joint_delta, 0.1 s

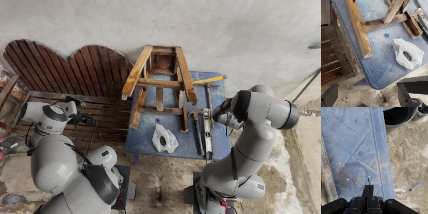R joints -11 30 -6 -143 6 178 -13, 451 -458 80, 9 -8 -99, -16 -98 6, 2. L joints 41 -43 1 -169 -35 113 81, 274 380 360, 28 -49 -83, -42 -83 35, 88. Camera -90 3 1292, 45 2 -89, 8 -100 2

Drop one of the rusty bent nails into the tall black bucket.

R457560514571527501514498
